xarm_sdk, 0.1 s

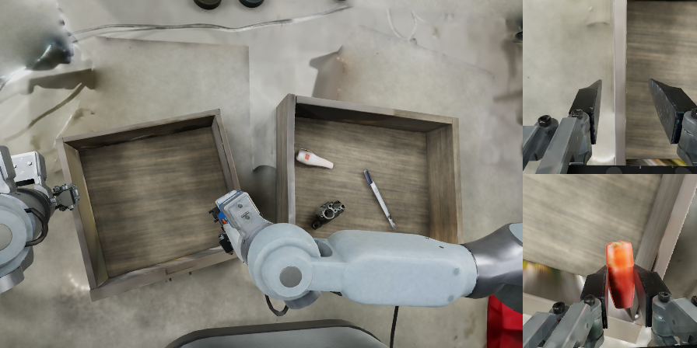R 276 101 136, 14 11 -98, 54 -84 -1, 21. L 340 413 176, 20 5 -98, 24 -97 0, 40. Camera 296 195 871, 11 -22 -97, -2 -98 21
right.set_servo_cartesian([275.9, 100.7, 135.5, -179.3, -10.0, 32.9])
right.set_gripper_position(180)
left.set_servo_cartesian([339.8, 412.7, 176.2, 179.7, -12.1, 13.8])
left.set_gripper_position(332)

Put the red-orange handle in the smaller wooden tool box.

right.set_servo_cartesian([276.2, 121.6, 107.3, -179.6, -9.7, 36.4])
right.set_gripper_position(0)
left.set_servo_cartesian([339.7, 412.7, 176.0, 179.7, -12.1, 13.8])
left.set_gripper_position(328)
